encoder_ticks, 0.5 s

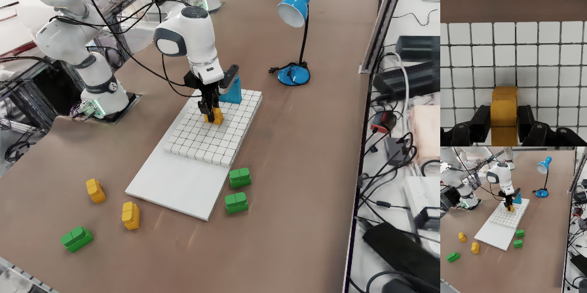R joints -3 10 2 -139 -2 149 3, 496 -2 79, 1 -1 -100, -1 -100 1, 30. Camera 857 -626 722, -33 57 -75, 92 37 -12
2019,2160,2073,468,2027,3748,2077,30

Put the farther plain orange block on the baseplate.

2018,2190,2074,465,2029,3780,2073,0
